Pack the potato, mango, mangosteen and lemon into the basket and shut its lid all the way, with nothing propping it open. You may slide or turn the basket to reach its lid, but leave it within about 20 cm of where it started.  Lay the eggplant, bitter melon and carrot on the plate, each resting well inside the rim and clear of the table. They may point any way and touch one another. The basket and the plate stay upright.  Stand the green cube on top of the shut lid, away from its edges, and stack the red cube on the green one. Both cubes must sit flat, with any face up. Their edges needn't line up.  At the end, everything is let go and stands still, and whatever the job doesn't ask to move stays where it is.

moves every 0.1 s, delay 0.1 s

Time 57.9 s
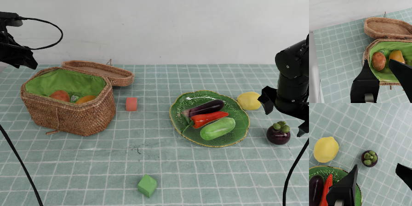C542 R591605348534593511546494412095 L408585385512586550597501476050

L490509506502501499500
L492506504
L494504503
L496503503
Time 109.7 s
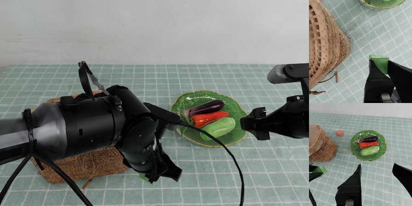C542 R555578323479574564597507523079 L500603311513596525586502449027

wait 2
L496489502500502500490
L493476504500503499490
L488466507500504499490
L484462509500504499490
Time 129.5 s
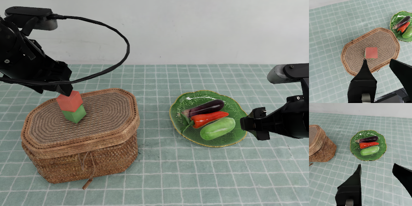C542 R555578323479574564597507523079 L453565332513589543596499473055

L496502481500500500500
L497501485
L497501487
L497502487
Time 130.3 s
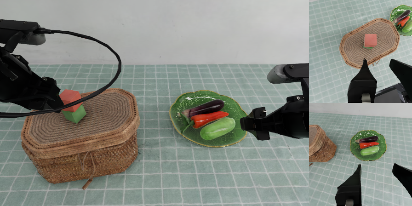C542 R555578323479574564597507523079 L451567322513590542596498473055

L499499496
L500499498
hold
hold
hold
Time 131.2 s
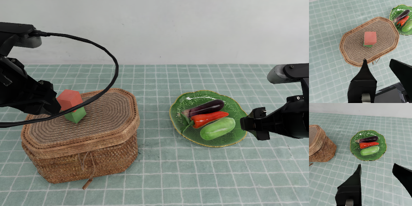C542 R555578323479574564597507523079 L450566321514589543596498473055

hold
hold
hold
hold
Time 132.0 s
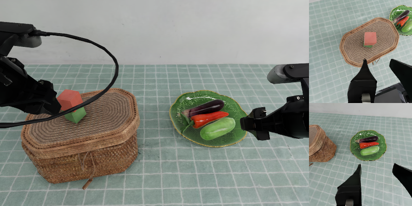C542 R555578323479574564597507523079 L450566321514589543596498473055

hold
hold
hold
hold
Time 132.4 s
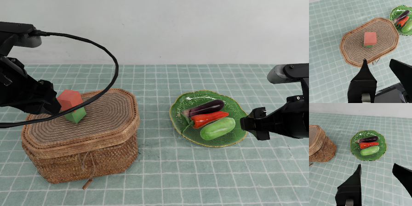C542 R555578323479574564597507523079 L450566321514589543596498473055

done
